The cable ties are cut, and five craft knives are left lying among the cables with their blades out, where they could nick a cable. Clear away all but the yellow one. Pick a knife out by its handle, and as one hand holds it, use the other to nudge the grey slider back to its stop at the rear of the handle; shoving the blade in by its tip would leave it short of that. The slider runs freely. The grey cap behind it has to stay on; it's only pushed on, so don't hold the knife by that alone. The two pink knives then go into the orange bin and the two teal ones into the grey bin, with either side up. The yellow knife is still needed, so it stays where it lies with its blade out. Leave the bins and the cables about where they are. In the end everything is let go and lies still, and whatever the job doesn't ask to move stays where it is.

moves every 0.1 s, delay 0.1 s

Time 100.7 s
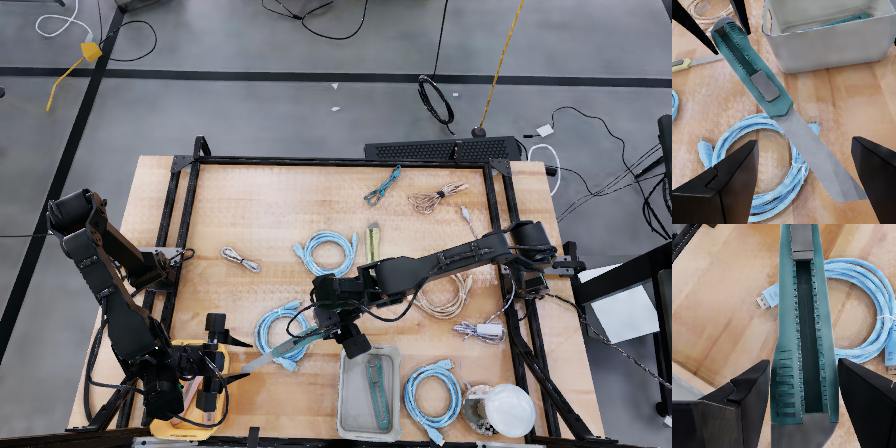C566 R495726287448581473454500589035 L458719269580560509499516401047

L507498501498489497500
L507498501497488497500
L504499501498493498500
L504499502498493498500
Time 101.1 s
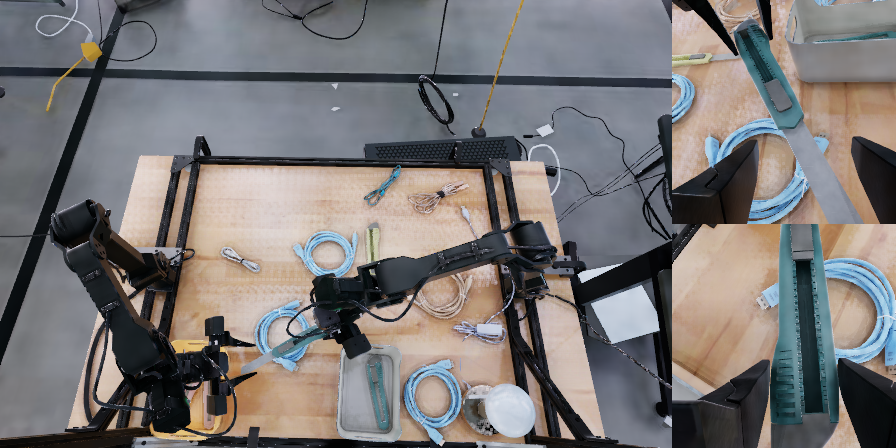C566 R495726287448581473454500589035 L460718269580557519513513402047

L504498501498492498500
L505498501498492498500
L504498501498492498500
L503499501499494498500
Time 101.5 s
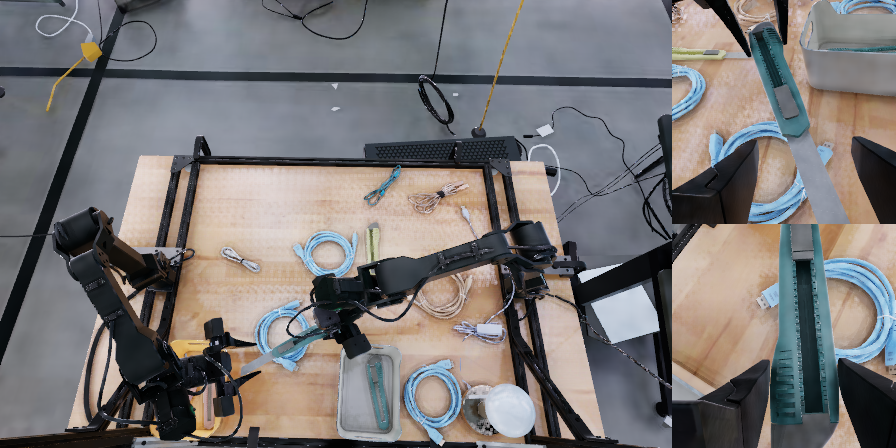C566 R495726287448581473454500589035 L461718269580555526524511403047

L504499501499494498500
L504499501499494499500
L503499501499495499500
L503498501499495498500
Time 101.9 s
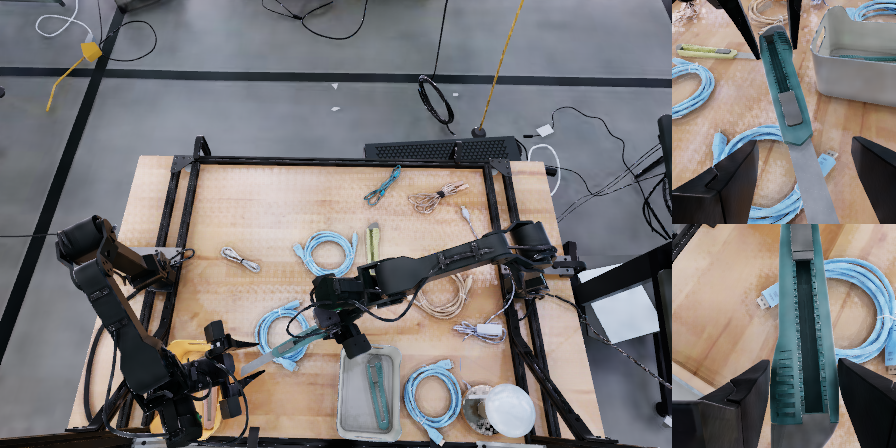C566 R495726287448581473454500589035 L463718270578554531532509406047

L503499501499495498500
L503499501499494499500
L503499501498494499500
L502499500499496499500
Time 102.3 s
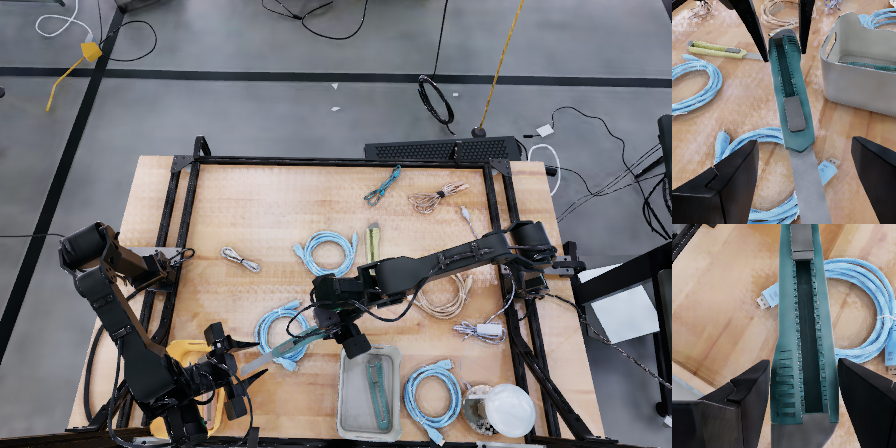C566 R495726287448581473454500589035 L464717270577552536539507408047

L502500500499497499500
L503498501499496499500
L503498501499495498500
L503499500499495498500
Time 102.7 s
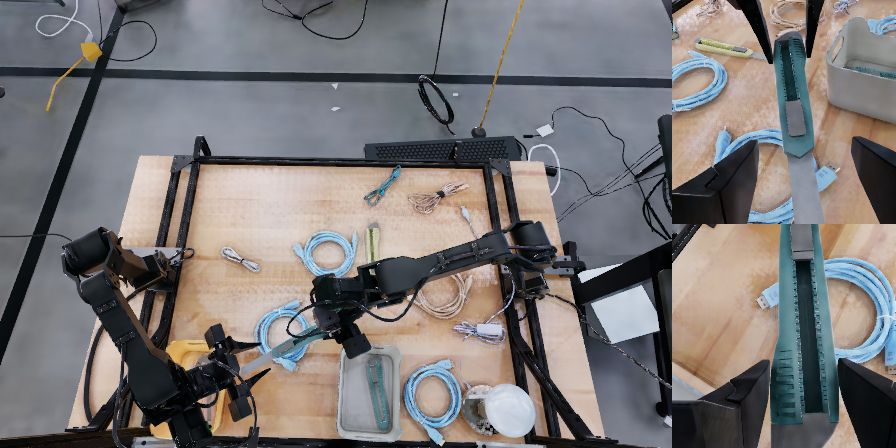C566 R495726287448581473454500589035 L465717270576552540544506410047

L502499500499497499500
hold
hold
hold
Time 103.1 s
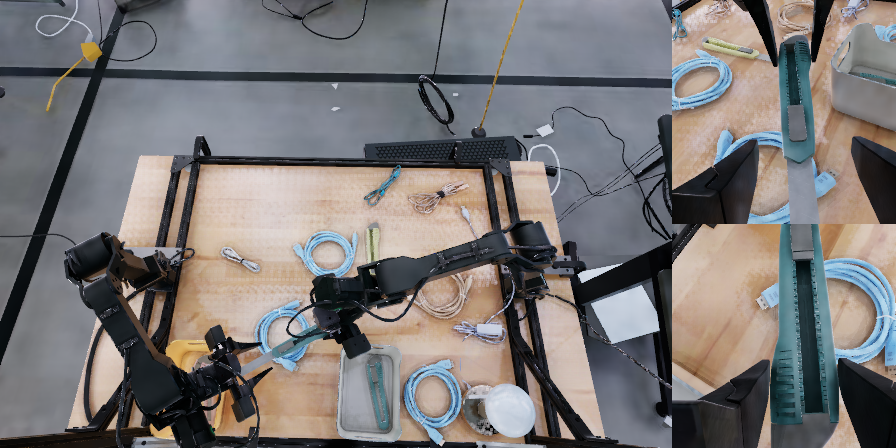C566 R494726287447581473454500589035 L465717270575551542547504412047

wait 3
L502504502500500500460
L504506503500500500460
L505508503500500500465
L505508503500500500485
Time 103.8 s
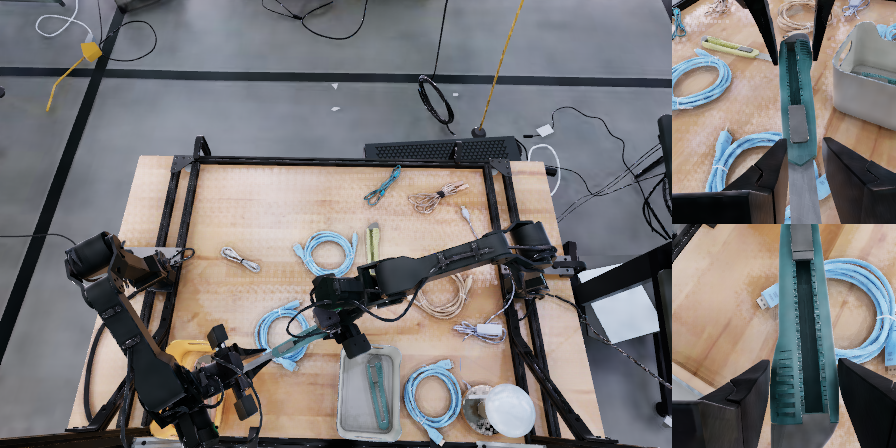C566 R494726287447581473454500589035 L466718271575551542547504412008

L505509504
L504508503
L504509503
L504508503501500501500
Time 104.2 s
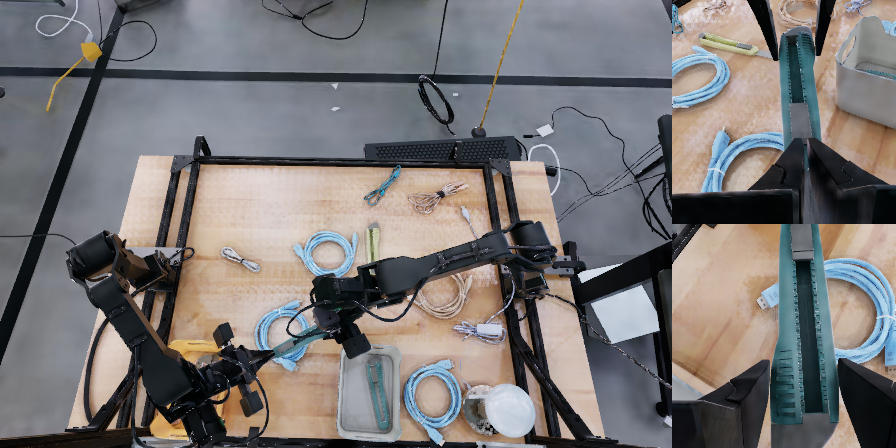C566 R494726287447581473454500589035 L468722272575551542547504412000

L504509503
L504510502
L505508503
L507505504
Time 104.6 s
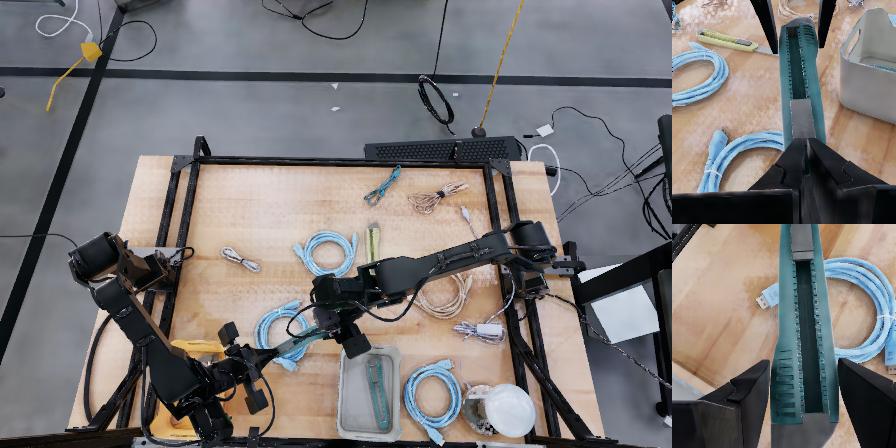C566 R495726287448581473454500589035 L470725273574551543547505412000

L510503506
L512501507
L511501507
L511501506
